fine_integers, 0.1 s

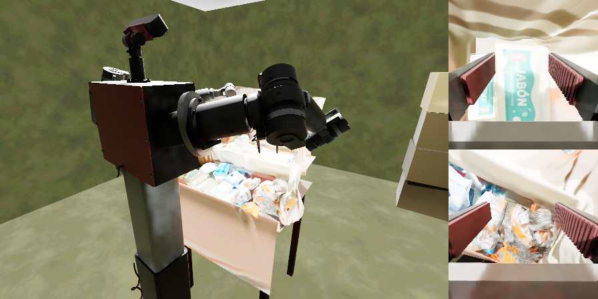R 492 -151 122, 28 1 -96, 40 -91 11, 79. L 741 155 84, 43 -6 -90, 0 -100 7, 64. Camera -430 -635 506, 72 60 -34, 64 -77 0
49221,-15087,12198,29868,6570,4267,7902,74126,15493,8444,29983,280,6772,6432

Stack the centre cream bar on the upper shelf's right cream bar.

49221,-15087,12198,29868,6570,4267,8028,74410,15444,7343,30058,94,6692,5766
